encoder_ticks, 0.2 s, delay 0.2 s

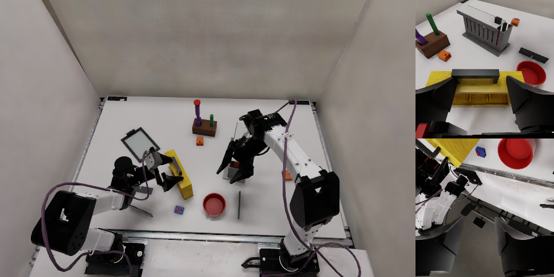R joints 21 102 92 -81 -41 39, 230 -78 220, -23 61 -76, -37 -78 -51, 51. L joints -13 82 19 55 47 5, 293 111 141, 49 -87 -9, -87 -49 2, 86. Camera -127 -36 968, 56 3 -83, 4 -100 -1
2285,3205,3090,1132,1577,2486,51,1905,2979,2259,2674,2588,2102,86

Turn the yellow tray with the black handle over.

2285,3205,3090,1133,1577,2486,50,1904,2976,2262,2683,2588,2103,86
